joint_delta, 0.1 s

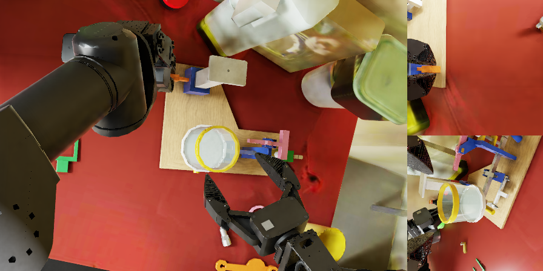R joints 56 -153 -41 -133 56 12 42, 426 28 194, 57 43 -70, -61 79 -1, 92. L joints -90 33 -120 -66 -119 -15 38, 563 127 35, 10 -49 -87, 98 20 0, 11. Camera 366 336 868, 12 -35 -93, 28 -89 37

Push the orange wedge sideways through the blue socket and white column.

R500500500500500500500501 L502495502503503498498489
